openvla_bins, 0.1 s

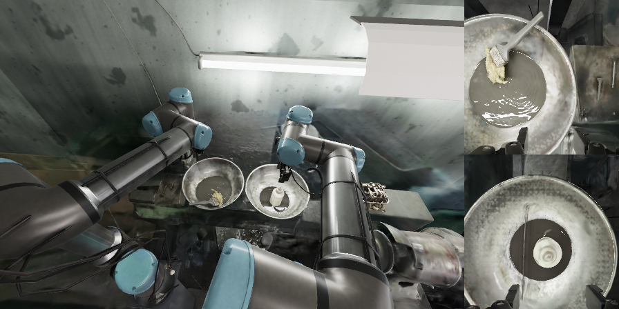R 207 86 813, -2 69 73, -6 73 -68, 69. L -185 9 872, -2 69 72, -100 -7 3, 50. Camera 847, 2 -69 -73

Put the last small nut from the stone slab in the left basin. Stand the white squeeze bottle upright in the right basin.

done
